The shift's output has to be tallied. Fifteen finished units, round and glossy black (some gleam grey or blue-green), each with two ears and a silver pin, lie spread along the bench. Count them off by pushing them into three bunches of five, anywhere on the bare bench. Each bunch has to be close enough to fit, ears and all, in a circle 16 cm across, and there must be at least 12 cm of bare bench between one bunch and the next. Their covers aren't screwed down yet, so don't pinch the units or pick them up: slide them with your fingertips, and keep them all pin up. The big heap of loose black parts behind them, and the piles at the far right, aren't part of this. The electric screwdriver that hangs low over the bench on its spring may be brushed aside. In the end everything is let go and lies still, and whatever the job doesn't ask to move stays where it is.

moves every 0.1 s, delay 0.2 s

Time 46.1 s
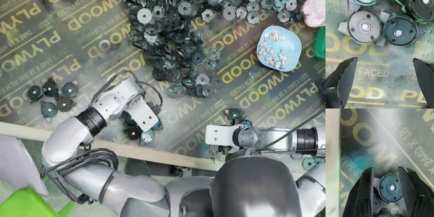C579 R574705250467594503511500599027e622636245 L514708271509599489424499434067e478650242

hold
hold
hold
L500506499500502500513
L500512499500503500513
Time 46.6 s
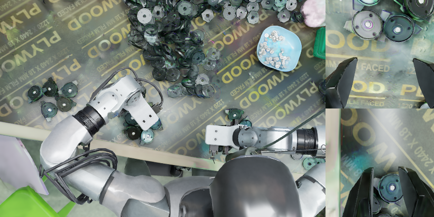C579 R574705250467594503511500599027e622636245 L514706271510599488424500435067e477648243

L499517499500503500507
L498519499
L498519499500502501500
L498519500500503501500
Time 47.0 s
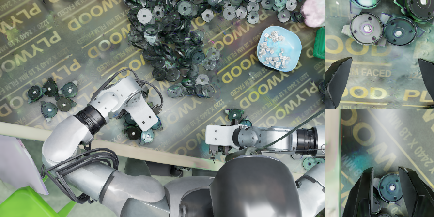C579 R574705250467594503511500599027e622636245 L515709270511599487422500437080e478650243

L497518499
L500512494
L504507489
L509503487
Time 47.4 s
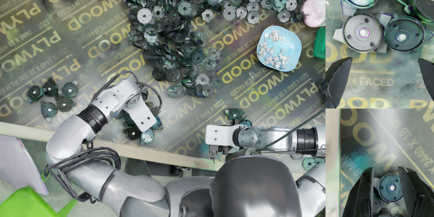C579 R574705250467594503511500599027e622636245 L515715270511599486421500439080e479653243

L510502487
L510502486
L509502485
L509502486
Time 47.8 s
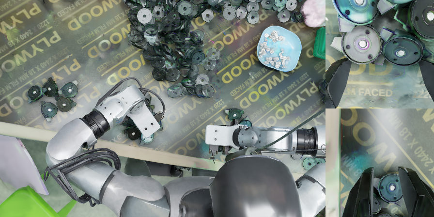C579 R574705250467594503511500599027e622636245 L518715266511599487421500439080e479654242

L501481498
L493460508
L493466508
L499485501
